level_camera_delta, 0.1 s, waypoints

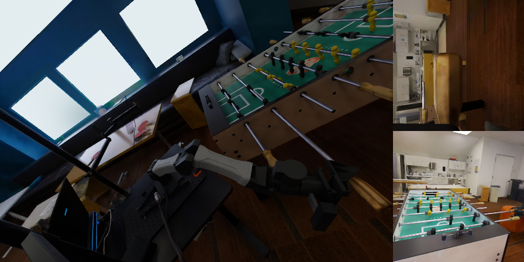R 180 552 282, 91 37 -21, -38 92 -2, 73. Camera 613, -31 51 80, 86 52 0

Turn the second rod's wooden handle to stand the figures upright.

R500477496498501495501
